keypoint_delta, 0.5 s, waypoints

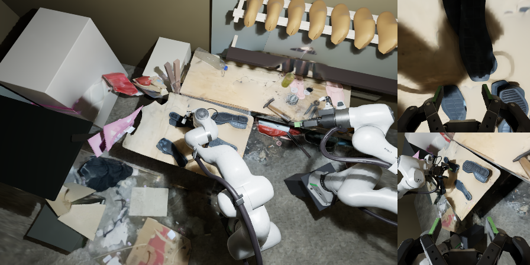R 507 957 264, -70 71 7, 70 65 32, 86. L 9 1271 312, -3 100 2, 39 0 92, 74. Camera 1349, 0 98 22, 100 0 0

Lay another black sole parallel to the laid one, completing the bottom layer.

R500500500 L384430564508501496504500498
